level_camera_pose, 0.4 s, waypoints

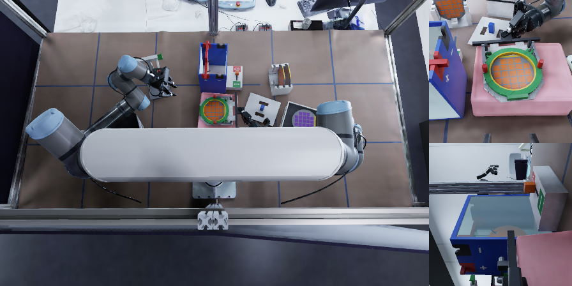R 142 1495 528, -56 0 83, 0 100 0, 14. L -227 1305 571, 57 82 -6, -10 -1 -100, 42. Camera 1607, -1 98 21, 100 1 0
R536874382444500583500600500014 L443826393557582494490499400042

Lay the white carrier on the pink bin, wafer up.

R536874382443500582500600500035 L443826393557582494490499401042
